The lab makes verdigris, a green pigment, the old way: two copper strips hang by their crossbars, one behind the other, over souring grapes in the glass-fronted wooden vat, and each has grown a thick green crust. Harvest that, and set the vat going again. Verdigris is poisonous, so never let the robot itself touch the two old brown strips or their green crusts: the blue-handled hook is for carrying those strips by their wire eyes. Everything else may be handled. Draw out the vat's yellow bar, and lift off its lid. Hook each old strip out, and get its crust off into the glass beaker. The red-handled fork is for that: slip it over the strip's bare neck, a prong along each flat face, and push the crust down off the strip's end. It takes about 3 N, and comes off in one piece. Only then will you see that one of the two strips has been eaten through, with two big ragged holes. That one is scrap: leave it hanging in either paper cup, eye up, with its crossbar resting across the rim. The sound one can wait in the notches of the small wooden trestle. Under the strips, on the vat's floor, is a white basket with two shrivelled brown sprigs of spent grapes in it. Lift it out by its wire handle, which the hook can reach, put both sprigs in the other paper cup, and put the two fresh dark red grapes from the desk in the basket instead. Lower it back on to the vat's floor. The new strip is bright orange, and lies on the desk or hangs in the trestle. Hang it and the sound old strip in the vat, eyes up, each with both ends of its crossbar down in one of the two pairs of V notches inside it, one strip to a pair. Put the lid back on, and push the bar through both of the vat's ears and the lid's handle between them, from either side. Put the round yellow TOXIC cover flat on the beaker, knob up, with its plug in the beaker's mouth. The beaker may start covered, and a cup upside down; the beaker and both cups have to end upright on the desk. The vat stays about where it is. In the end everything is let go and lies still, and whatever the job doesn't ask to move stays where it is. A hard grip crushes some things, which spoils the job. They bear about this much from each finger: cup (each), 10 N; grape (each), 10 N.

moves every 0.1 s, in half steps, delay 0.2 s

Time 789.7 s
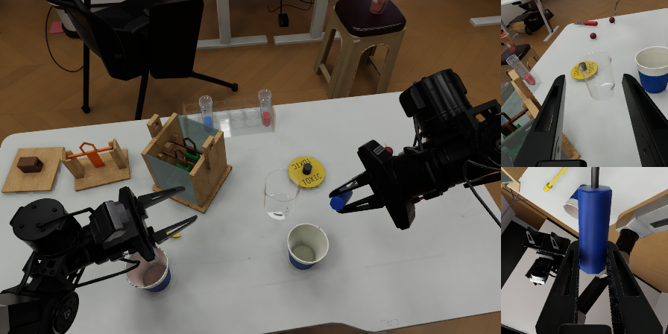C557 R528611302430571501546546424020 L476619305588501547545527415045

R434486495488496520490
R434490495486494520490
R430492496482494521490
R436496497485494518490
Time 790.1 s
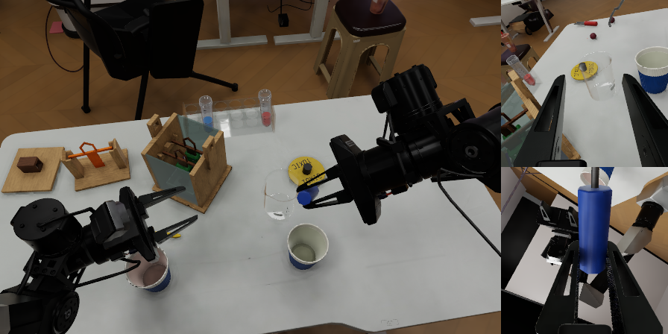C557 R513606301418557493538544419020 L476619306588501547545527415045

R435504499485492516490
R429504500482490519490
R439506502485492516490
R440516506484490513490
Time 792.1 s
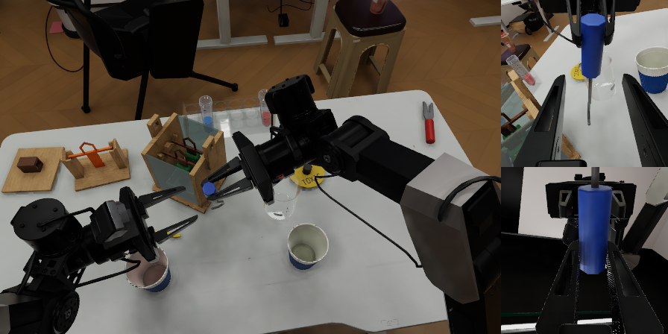C557 R481614307411526461545525414020 L476619306588501547545527415045

R498496498
R498496498
hold
hold
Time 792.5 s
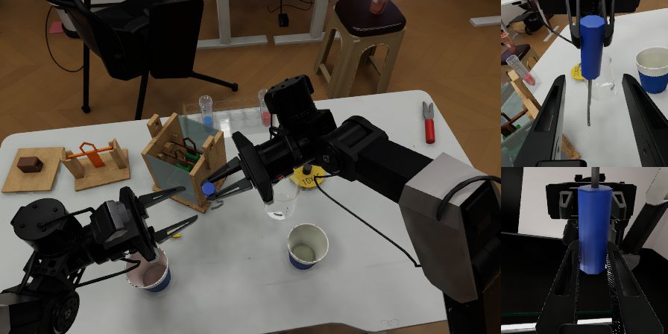C557 R481614307411525461545526414020 L476619306588501547545527415045

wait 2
L513502508
L528504515
L537504519502502498500
L537504519
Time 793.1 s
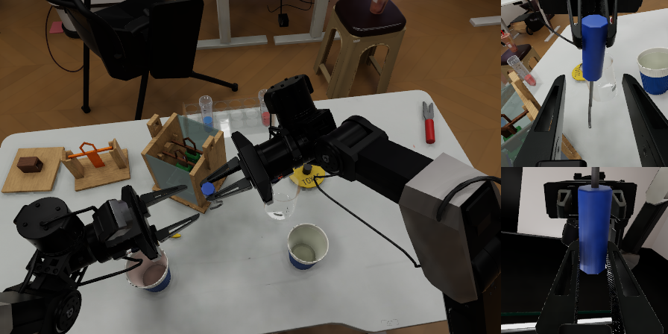C557 R481614307411525461545526415020 L478620307588501548546527415045

L535504520
L535502520
L522500512500502498460
L510500504500502498460
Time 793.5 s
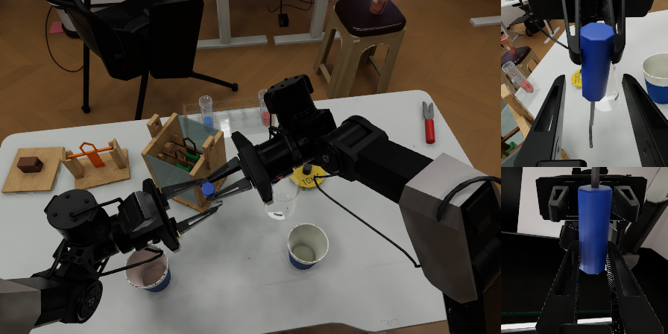C557 R481614307411525461545526415020 L485620311588500547545528415045

L500498500500500498471
L500498500500500498481
L500498500500500500481
L500498500500500500481
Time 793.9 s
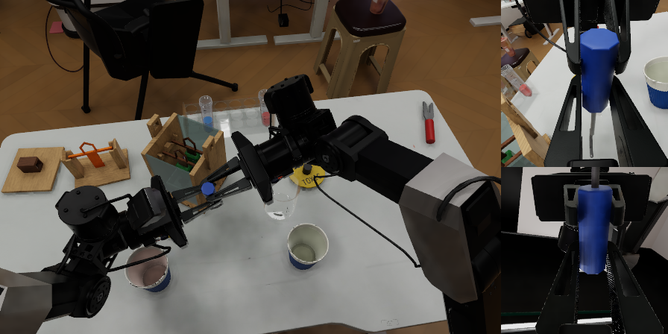C557 R481614307411525461545526415020 L486621312588499547545527415019

R500500498500500500527
R500502500500500500527
R500500500500500500520
hold
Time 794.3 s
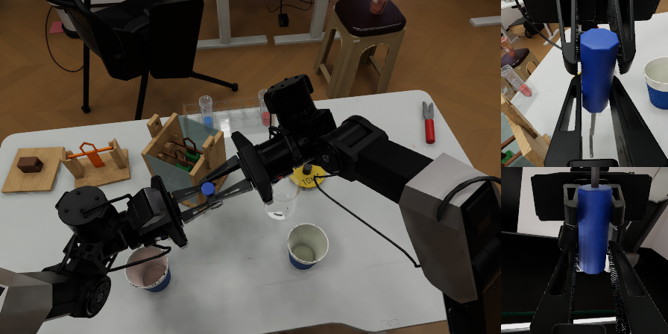C557 R481614307411525461545526415043 L486621312588499547545527415019

hold
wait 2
R523494510
R543488520
R555484532
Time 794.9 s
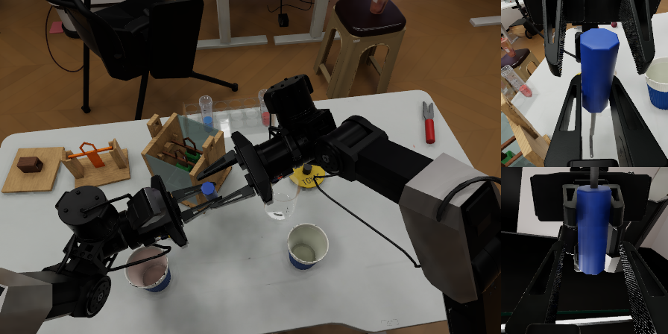C557 R483613306412525459546526415044 L486621312588499547545528415019

R559482534
R561500537511510496500
R564514541523518494500
R544512526517514495500
